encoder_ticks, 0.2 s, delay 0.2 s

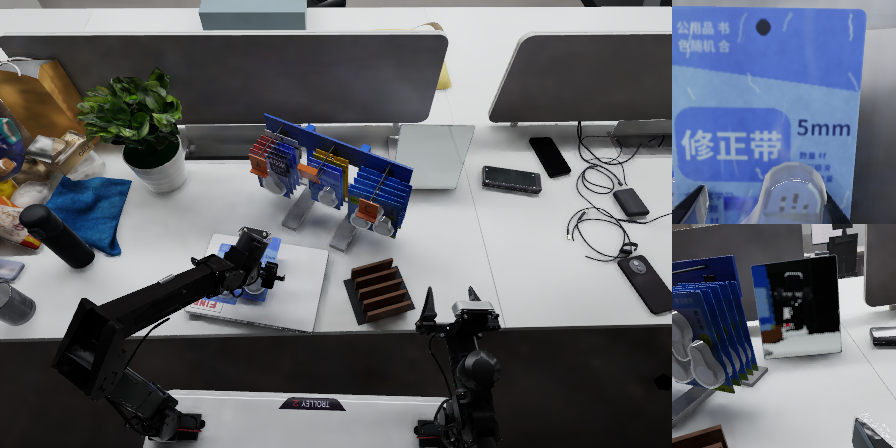R joints 5 2 2 3 0 6, 247 -287 189, 100 7 1, 7 -99 -12, 88. L joints -31 89 56 -26 -17 -14, 344 154 75, 52 0 -85, -17 -98 -10, 57. Camera -103 -48 987, 54 0 -84, 3 -100 1
2101,2068,2068,2082,2046,2121,88,1697,3063,2680,1757,1849,1884,57

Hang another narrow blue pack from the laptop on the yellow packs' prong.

2101,2068,2068,2082,2046,2121,88,1681,2970,2514,2080,1860,1938,15
